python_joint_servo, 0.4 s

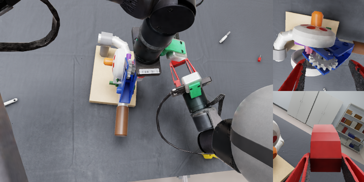R joints -9 149 -40 -141 -88 49, 393 -70 214, 97 25 1, 22 -87 44, 36. L joints -50 161 -61 -2 86 -11, 373 63 256, 7 -5 -100, -100 -3 -7, 54. Camera 153 198 700, 31 -25 -92, -10 -97 24
right.servo_j([-0.154, 2.603, -0.706, -2.454, -1.535, 0.860])
right.gripper.move(0.036)
left.servo_j([-0.879, 2.809, -1.063, -0.041, 1.497, -0.196])
left.gripper.move(0.054)

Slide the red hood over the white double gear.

right.gripper.move(0.000)
left.servo_j([-0.884, 2.790, -1.042, 0.000, 1.415, -0.489])
